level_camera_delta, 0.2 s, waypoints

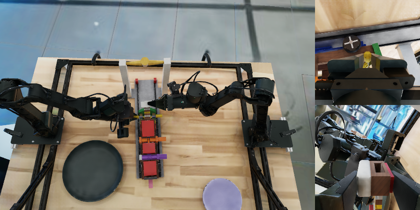R -11 870 389, -100 -1 -6, -4 89 46, 37. L -82 967 366, 70 70 17, -6 -17 98, 13. Camera 1037, 2 92 40, 100 -2 0

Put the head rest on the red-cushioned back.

R501502498500500500463 L500500500500500500487
